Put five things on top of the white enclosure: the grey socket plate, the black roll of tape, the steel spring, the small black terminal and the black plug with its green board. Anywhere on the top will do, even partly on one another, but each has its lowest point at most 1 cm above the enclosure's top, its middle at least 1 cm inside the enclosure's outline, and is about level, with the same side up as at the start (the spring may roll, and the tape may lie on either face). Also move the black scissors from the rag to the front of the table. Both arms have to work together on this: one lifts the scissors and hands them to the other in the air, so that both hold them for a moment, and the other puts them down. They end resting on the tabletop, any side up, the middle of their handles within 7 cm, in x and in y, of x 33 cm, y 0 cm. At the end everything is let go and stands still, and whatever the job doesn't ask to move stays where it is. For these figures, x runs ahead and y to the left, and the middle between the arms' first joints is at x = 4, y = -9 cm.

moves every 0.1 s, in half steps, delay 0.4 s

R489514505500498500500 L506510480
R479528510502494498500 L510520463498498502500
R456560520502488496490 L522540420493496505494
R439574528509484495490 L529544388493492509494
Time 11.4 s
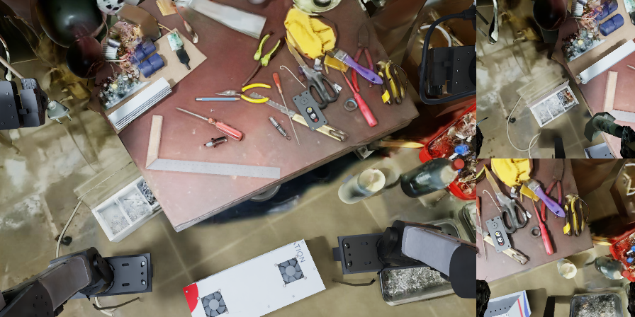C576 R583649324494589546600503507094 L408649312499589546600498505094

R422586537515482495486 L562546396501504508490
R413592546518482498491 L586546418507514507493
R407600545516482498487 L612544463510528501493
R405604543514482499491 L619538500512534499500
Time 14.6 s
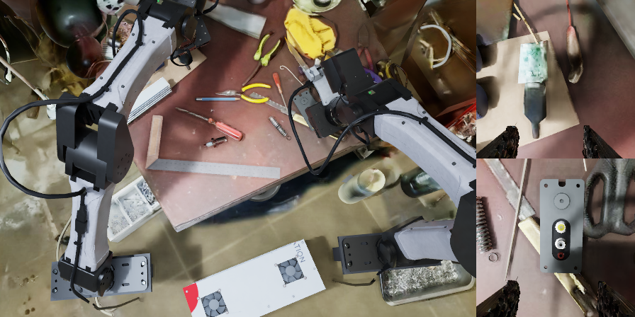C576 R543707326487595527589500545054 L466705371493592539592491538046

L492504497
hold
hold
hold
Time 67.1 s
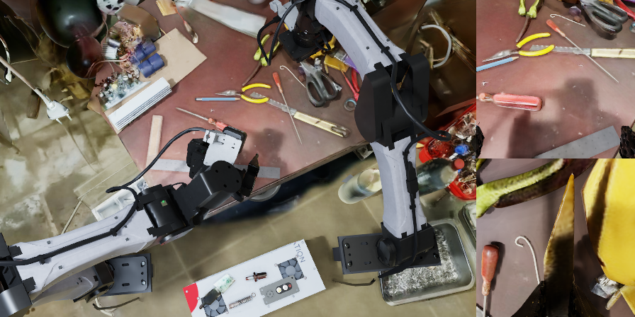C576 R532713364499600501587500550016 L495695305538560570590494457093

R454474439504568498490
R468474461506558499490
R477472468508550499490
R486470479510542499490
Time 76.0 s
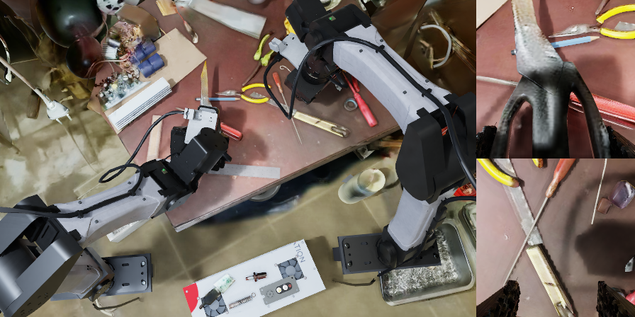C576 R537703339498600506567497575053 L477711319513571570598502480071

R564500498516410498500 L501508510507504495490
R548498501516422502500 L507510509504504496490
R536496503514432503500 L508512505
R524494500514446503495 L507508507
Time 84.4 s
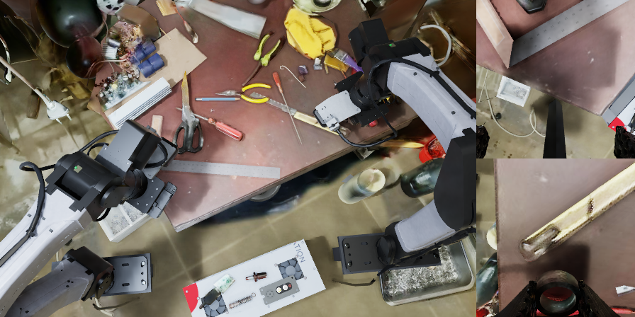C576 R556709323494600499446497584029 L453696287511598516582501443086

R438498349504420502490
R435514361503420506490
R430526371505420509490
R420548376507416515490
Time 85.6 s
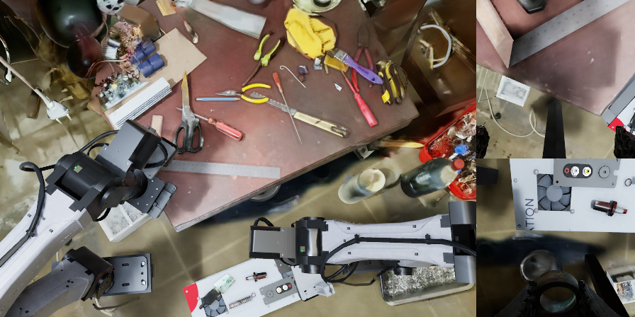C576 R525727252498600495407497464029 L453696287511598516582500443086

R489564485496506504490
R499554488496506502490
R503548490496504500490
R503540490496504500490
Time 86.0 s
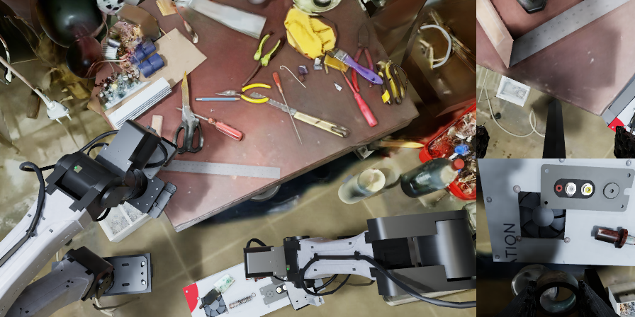C576 R523744246500600495407498463029 L453696287511598516582500443086

R503534490
R501530490496504500490
R501526490
R499522490
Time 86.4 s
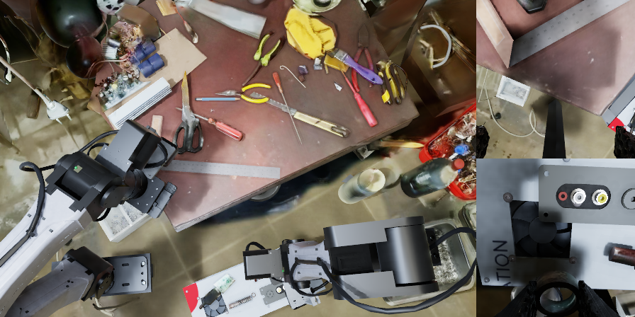C576 R524753246501600495407500464029 L453696287511598516582500443086

R497518490
R495516489
R497514490
R499512490
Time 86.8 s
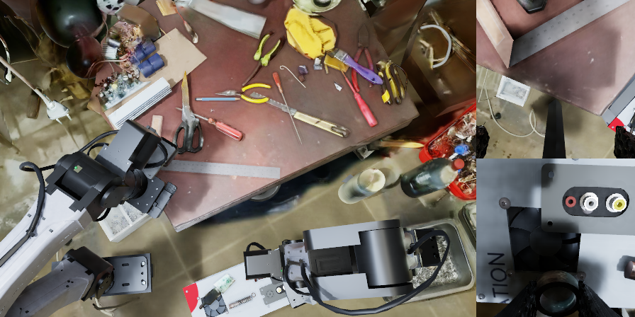C576 R525758246503600496407501464029 L453696287511598516582500443086

R501510490
R501508490
R503506490
R505502490
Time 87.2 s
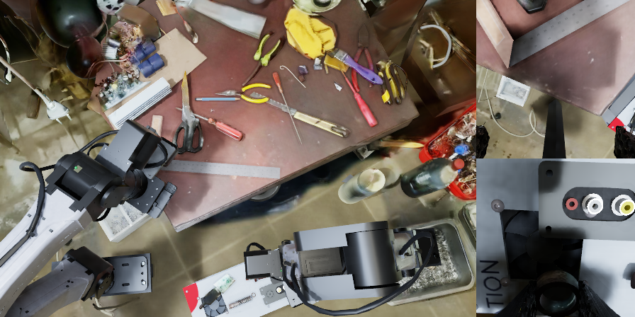C576 R525761246502600496407501464029 L453696287511598516582500443086

R505502490
R505502490
R505502490
R507500491
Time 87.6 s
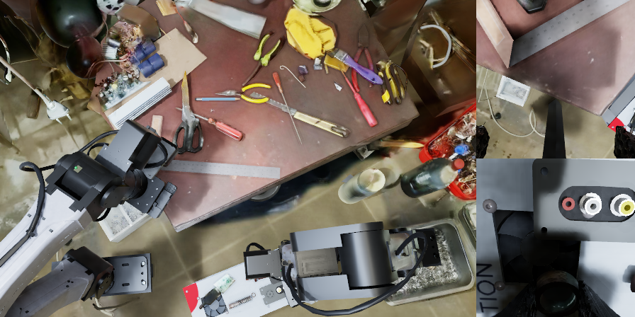C576 R524762246501600496407500464029 L453696287511598516582500443086

R505500492
R505500494
hold
hold
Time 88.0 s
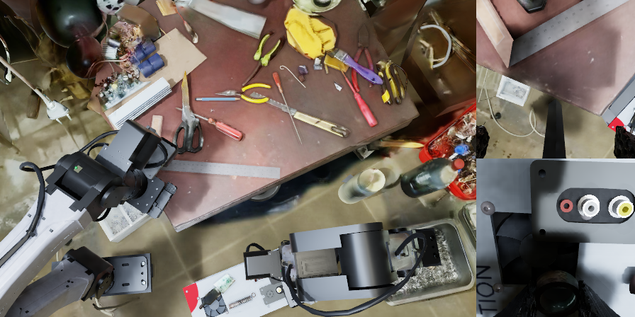C576 R525762246501600495406499465029 L453696286510598516582500443086

hold
hold
hold
R500500502502500498514
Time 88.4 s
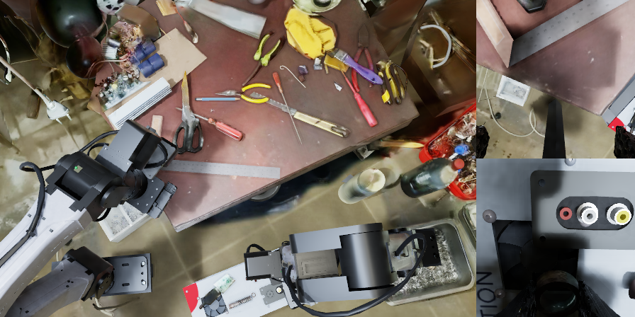C576 R525762245502600494406499466029 L453696286510598516582500443086

R500500502502500498512
R500500502500500498508
hold
hold
hold
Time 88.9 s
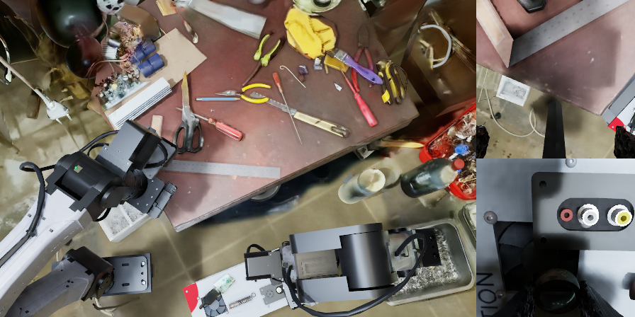C576 R525762245502600494406499466041 L453696286510598516582500443086

R504484502502500496500
R510470501503500494500
R524440504503500488500
R529412507501500486500
R535390509502498484500
R547384515502498480500
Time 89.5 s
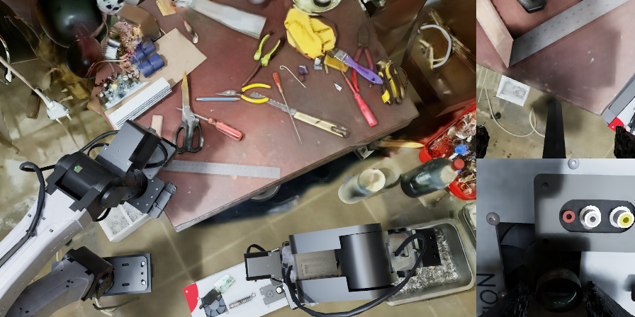C576 R526762245503600494406501466040 L453696286510598516582500443086

R544382520502496480500
R538380526502496484500
R533378535501494486500
R532378543499492488500
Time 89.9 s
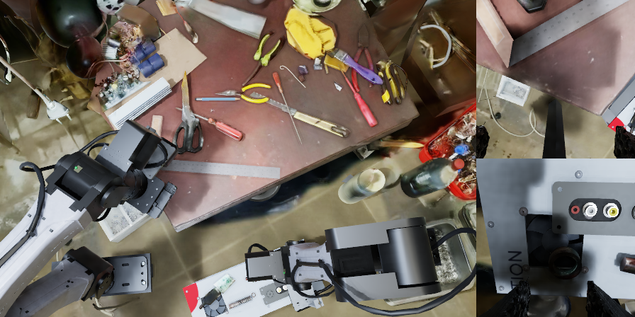C576 R528748245507600494406505466040 L453696286510598516582500443086

R526376563503506492500
R520374578505518494500
R514382604510546501500
R508392623514568505500
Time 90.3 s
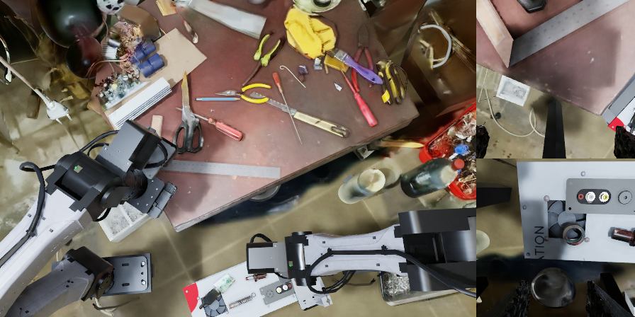C576 R529732248509599493406506466040 L453696286510598516582500443086

R507414635515576508500
R499428635517574510500
R501448617515562508500
R502462601514552503500
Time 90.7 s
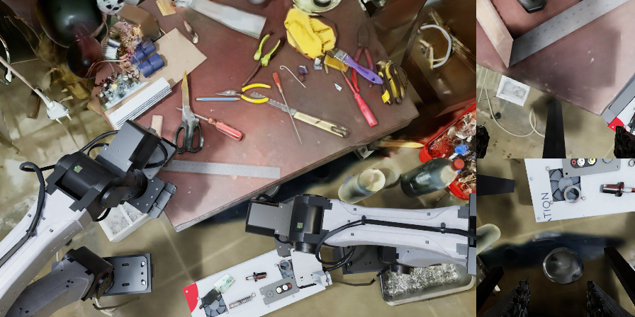C576 R527712264503600492401502489040 L453696286510598516582500443086

R508478579510540499500
R509484569508532497500
R509484555508526499500
R505484549508522499500
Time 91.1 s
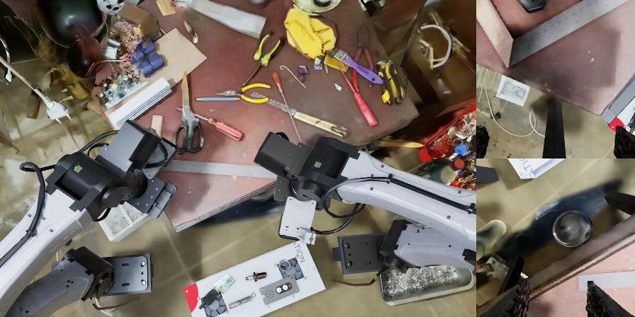C576 R525704282495600498403496523040 L453696286510598516582500443086

R505486533508514499500
R504488522506508499500
R504488517506504499500
R505488515506504499500
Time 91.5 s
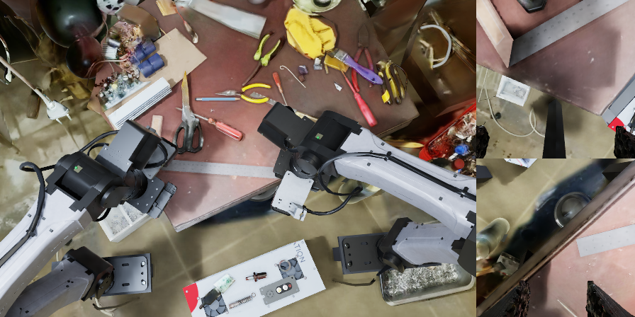C576 R526703292496600500408496539040 L453696286510598516582500443086

R505488515506504499500
R505488515506504499500
R505490513506504499500
R503494506
R502496502
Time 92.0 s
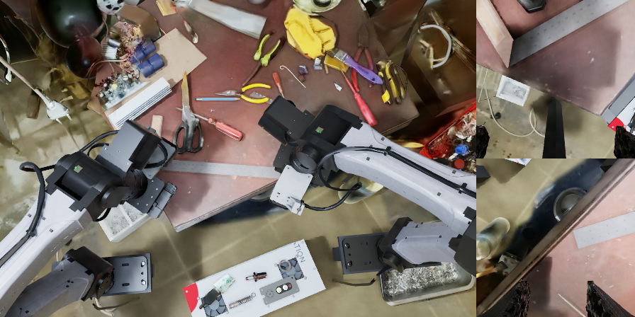C576 R526702294496600501409496542040 L453696286510598516582500443086

hold
hold
hold
hold
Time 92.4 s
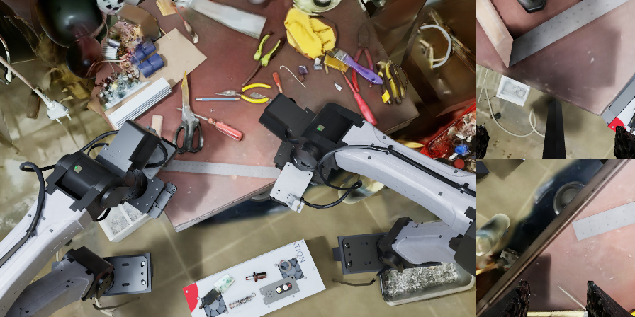C576 R527701295497600503410496543040 L453696286510598516582500443086

hold
hold
hold
hold
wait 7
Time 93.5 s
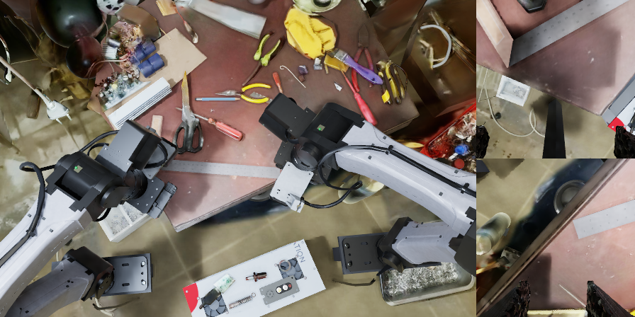C576 R527701296497600504410496544040 L453696286510598516582500443086

hold
hold
hold
hold
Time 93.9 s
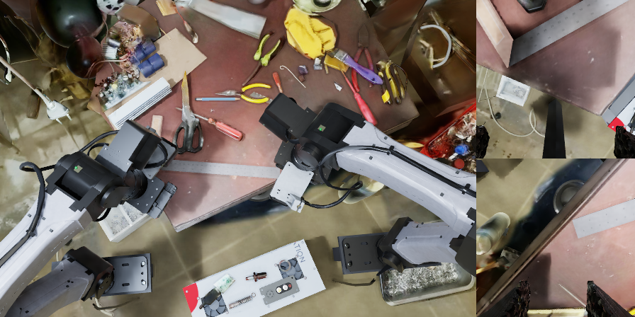C576 R527701296497600504410495544040 L453696286510598516582500443086

done
